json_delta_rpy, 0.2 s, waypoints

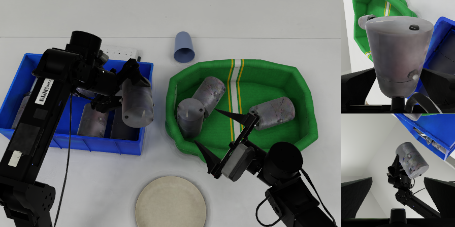R 304 -85 218, 64 77 -1, -62 51 -60, 88. L 411 92 200, 21 -65 -73, -24 69 -68, 76. Camera -33 -5 862, 50 1 -86, 1 -100 -1

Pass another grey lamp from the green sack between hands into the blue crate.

{"right": {"position": {"x": 16.6, "y": -4.2, "z": -21.5}, "rotation": {"roll": -1.9, "pitch": 10.0, "yaw": 2.8}}, "left": {"position": {"x": 6.6, "y": 33.0, "z": -2.7}, "rotation": {"roll": 7.8, "pitch": -5.6, "yaw": -3.4}, "grip": 0.40}}
